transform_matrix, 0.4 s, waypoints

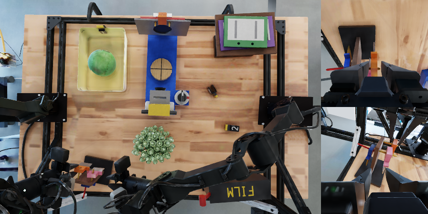R -253 174 132, -5 88 -48, 97 16 19, 24. L -216 300 134, 2 -29 -96, 98 -16 7, 19. Camera -14 -5 737, 3 2 -100, 2 -100 -2
right matrix: -0.243 0.969 -0.046 -0.253 0.456 0.156 0.876 0.174 0.856 0.192 -0.480 0.132; gripper: 0.024
left matrix: 0.177 0.984 0.024 -0.216 0.942 -0.163 -0.292 0.300 -0.284 0.074 -0.956 0.134; gripper: 0.019

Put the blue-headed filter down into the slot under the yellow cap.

right matrix: -0.242 0.969 -0.045 -0.253 0.456 0.155 0.876 0.174 0.856 0.191 -0.479 0.132
left matrix: 0.171 0.985 0.027 -0.216 0.944 -0.156 -0.291 0.301 -0.282 0.075 -0.956 0.139; gripper: 0.018
